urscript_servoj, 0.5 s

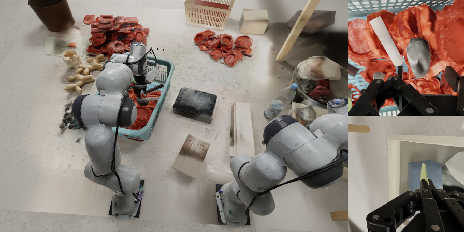R joints -69 -8 8 -134 -58 147 -4, 225 -857 310, -19 -68 -71, 16 69 -70, 3. L joints -15 13 12 -108 0 110 -76, 561 276 222, -17 6 -98, -94 31 18, 67. Camera -199 13 1167, 53 4 -85, 6 -100 -1
servoj([-1.2124, -0.1365, 0.1397, -2.3383, -1.0125, 2.5650, -0.0770]) # right
rq_move(246) # right
servoj([-0.2590, 0.2323, 0.2087, -1.8807, -0.0004, 1.9277, -1.3269]) # left
rq_move(60) # left

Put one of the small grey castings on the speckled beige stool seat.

servoj([-1.2939, 0.2481, 0.0064, -2.0123, -1.1505, 2.7413, -0.0730]) # right
rq_move(255) # right
